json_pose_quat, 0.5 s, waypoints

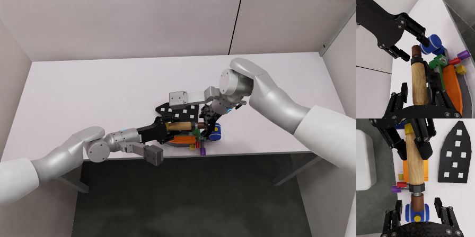R 505 -81 148, 6 25 -97, 100 2 7, 58. L 500 8 146, 40 -86 -32, -63 0 -77, 39. Camera 147 -7 867, 47 1 -88, 0 -100 -1
{"right": {"position": [0.505, -0.081, 0.148], "rotation": [0.066, -0.690, -0.712, -0.113], "gripper": 0.058}, "left": {"position": [0.500, 0.008, 0.146], "rotation": [0.050, 0.408, -0.704, 0.579], "gripper": 0.039}}

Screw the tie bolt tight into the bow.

{"right": {"position": [0.505, -0.081, 0.147], "rotation": [0.066, -0.690, -0.712, -0.112]}, "left": {"position": [0.482, 0.041, 0.172], "rotation": [0.067, 0.421, -0.687, 0.589], "gripper": 0.040}}
